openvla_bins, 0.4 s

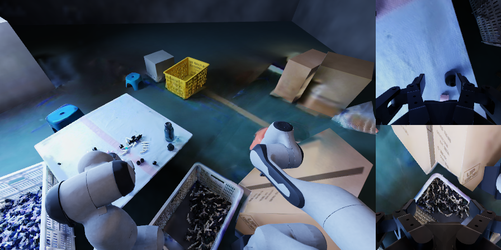R 378 223 877, 4 67 74, 7 74 -67, 85. L -399 379 1073, -1 66 75, 52 65 -56, 49. Camera 1114, -1 -67 -74

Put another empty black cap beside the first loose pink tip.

128 128 128 128 128 128 255 133 95 160 127 124 123 149
